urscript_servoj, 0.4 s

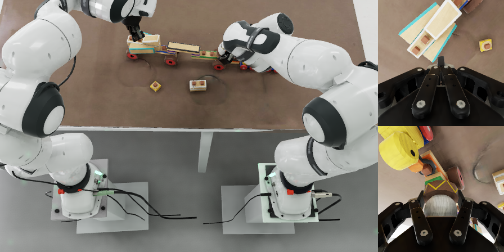R joints 0 -10 27 -148 59 157 100, 455 -152 70, 27 43 -86, -84 54 0, 62. L joints 9 -9 -38 -123 -4 115 33, 459 183 157, 0 3 -100, -83 -55 -1, 0. Camera -275 -21 1153, 36 0 -93, 1 -100 0
servoj([0.0055, -0.1800, 0.4764, -2.5845, 1.0296, 2.7355, 1.7402]) # right
rq_move(75) # right
servoj([0.1608, -0.1588, -0.6619, -2.1433, -0.0736, 2.0153, 0.5818]) # left
rq_move(254) # left

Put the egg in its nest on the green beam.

servoj([0.0069, -0.1791, 0.4773, -2.5845, 1.0300, 2.7389, 1.7399]) # right
rq_move(4) # right
servoj([0.1655, -0.1481, -0.6592, -2.1357, -0.0726, 2.0195, 0.5729]) # left
rq_move(138) # left
